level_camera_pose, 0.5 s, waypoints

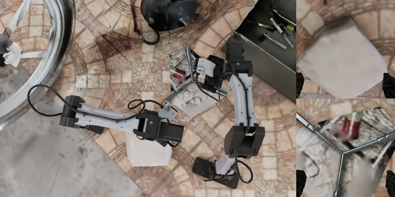R 215 1150 267, -46 88 12, 25 0 97, 94. L 20 1087 51, 9 99 7, 78 -3 -63, 93. Camera 1285, -1 99 15, 100 1 0
R554787317454588512525500597094 L505772263509599507578497437093

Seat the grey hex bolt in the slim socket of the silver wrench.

R552784316451586513523498597094 L505772263510599507578497438094
